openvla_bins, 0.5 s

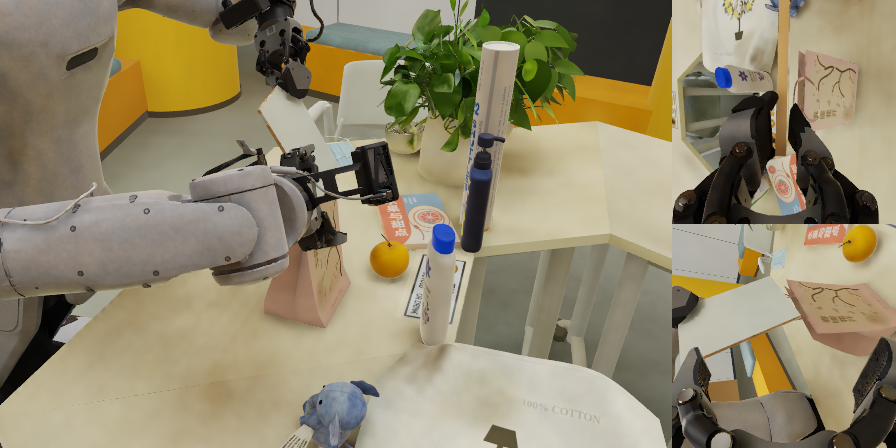R -20 -40 769, 28 -17 94, 23 97 11, 121. L -74 -200 893, 18 96 -24, -84 27 47, 8. Camera 656, 0 -86 -51

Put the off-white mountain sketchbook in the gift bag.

128 128 128 128 128 128 255 123 135 133 130 126 127 0
